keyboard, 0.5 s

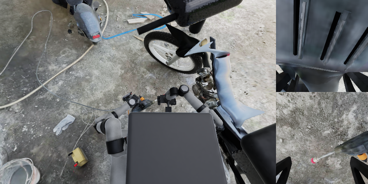R 218 1118 509, 0 100 -1, -100 0 0, 89. L -52 1302 599, -24 96 12, -56 -4 -83, 63. Camera 1407, 0 88 48, 100 0 0

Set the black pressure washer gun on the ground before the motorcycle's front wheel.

L> d71 f17 w3 q11 x41
